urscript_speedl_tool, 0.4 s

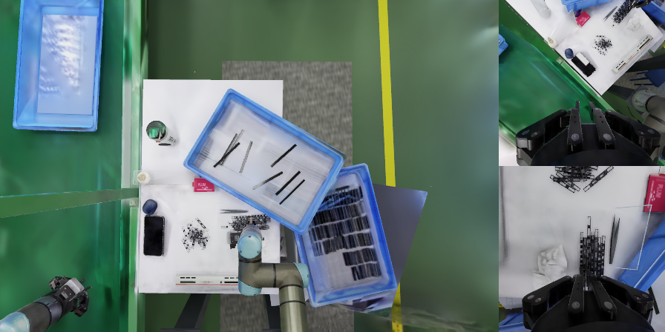R 13 1268 -207, 3 100 1, -6 -1 100, 7. L -514 974 -336, -1 100 0, 69 0 -72, 23. Camera 1323, 0 100 4, 100 0 0

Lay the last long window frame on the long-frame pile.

speedl(in_tool([0.001, -0.001, 0.014, 0.00, 0.00, 0.00]), a=5) # right
rq_move(236) # right
speedl(in_tool([0.000, 0.000, 0.000, 0.00, 0.00, 0.00]), a=5) # left
rq_move(189) # left
